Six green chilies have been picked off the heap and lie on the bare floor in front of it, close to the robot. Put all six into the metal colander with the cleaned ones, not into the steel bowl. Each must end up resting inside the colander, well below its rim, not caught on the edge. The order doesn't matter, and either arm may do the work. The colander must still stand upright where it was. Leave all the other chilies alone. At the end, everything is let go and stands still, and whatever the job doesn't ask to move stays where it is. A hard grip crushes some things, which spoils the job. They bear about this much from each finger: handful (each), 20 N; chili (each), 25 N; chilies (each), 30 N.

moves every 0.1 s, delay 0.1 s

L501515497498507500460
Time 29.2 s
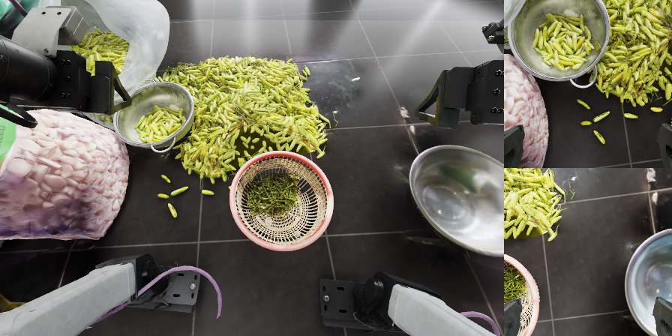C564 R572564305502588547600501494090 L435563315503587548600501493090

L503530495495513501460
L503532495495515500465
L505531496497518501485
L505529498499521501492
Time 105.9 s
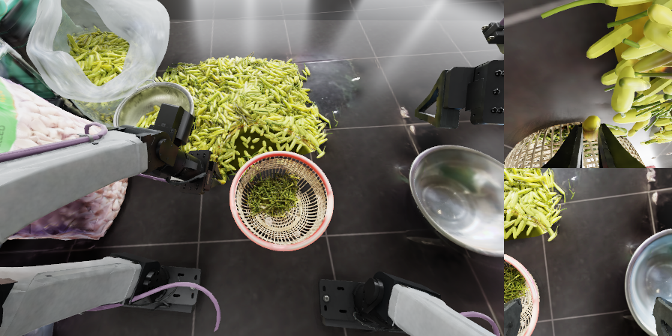C564 R572564305502588547600501494090 L473628304542590509515483597010

hold
L488485509499504504500
L475469518499509508500
L466460529499513512500
L461465528496517515500
L463482517492517515500
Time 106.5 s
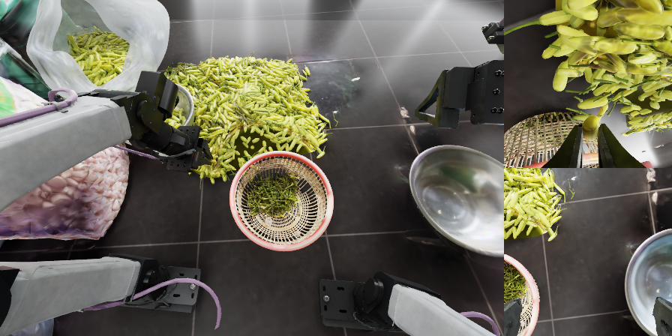C564 R572564305502588547600501494090 L466613318537592514522477595010

L466492511490517515500
L469496509490516514500
L471497514492515513500
L470498520493514512500
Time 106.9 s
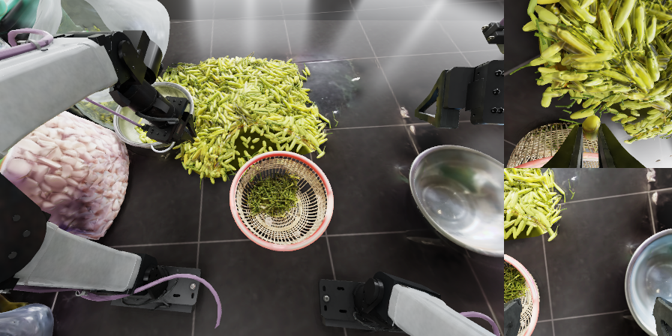C564 R572564305502588547600501494090 L457607327528596506537483591010

L470500521494514512500
L470505523494514512500
L470509523494514512500
L470512524494514512500
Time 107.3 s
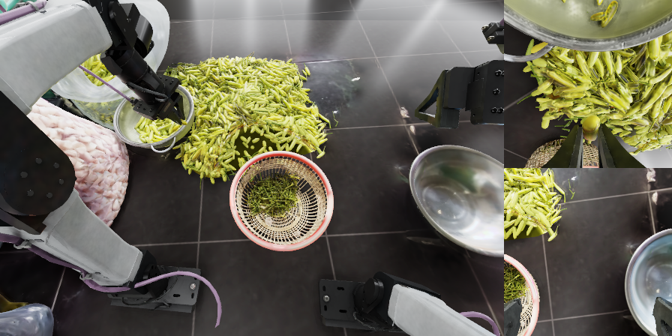C564 R572564305502588547600501494090 L449604338520598504549487586010

L468519523494515512500
L467524522494515512500
L467527521495516512500
L467534516495516511500
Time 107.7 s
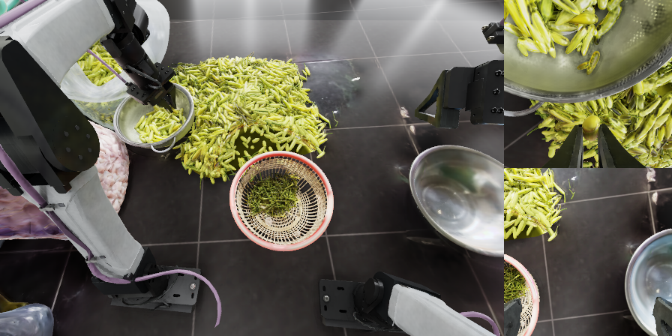C564 R572564305502588547600501494090 L440607349511599502560492579010

L468539512496516510500
L470541509497516509500
L477534509498512507500
L482533505499511506500
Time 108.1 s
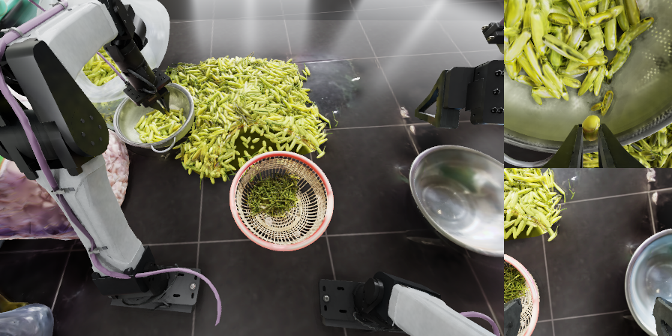C564 R572564305502588547600501494090 L432615353505600500570497571010

L485534500498510505500
L487535496497509504500
L487532496497507504500
L488528498498506503500
